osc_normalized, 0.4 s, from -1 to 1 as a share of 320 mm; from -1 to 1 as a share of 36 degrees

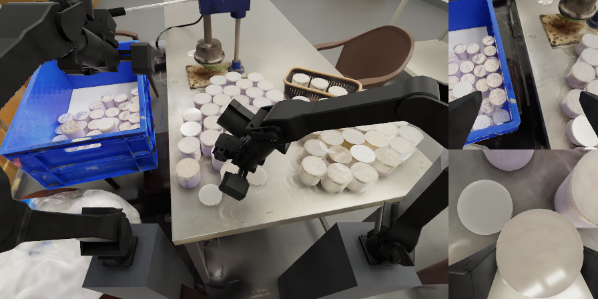R 183 32 53, 14 34 -93, 93 -37 0, 62. L 353 301 270, 75 1 -67, 1 -100 -1, 86. Camera -139 55 552, 63 0 -77, 0 -100 -1

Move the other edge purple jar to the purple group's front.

[-0.002, -0.002, -0.003, -0.006, 0.004, -0.004, -0.74, 0.000, 0.000, 0.000, 0.000, 0.000, 0.000, -1.00]
